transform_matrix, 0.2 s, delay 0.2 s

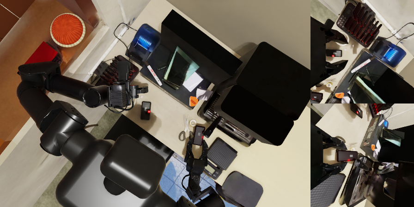R 259 -214 63, 75 32 -58, 46 -88 10, 50. L 277 180 122, 31 -4 -95, 57 -79 22, 68. Camera 212 23 1182, 6 4 -100, 62 -79 0
right matrix: 0.479 0.457 0.750 0.259 0.338 -0.884 0.323 -0.214 0.810 0.099 -0.578 0.063; gripper: 0.050
left matrix: 0.757 0.574 0.311 0.277 0.614 -0.789 -0.037 0.180 0.224 0.219 -0.950 0.122; gripper: 0.068

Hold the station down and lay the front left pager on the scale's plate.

right matrix: 0.555 0.418 0.719 0.256 0.318 -0.905 0.282 -0.268 0.769 0.072 -0.635 0.068; gripper: 0.030
left matrix: 0.796 0.567 0.214 0.268 0.587 -0.809 -0.040 0.163 0.151 0.157 -0.976 0.105
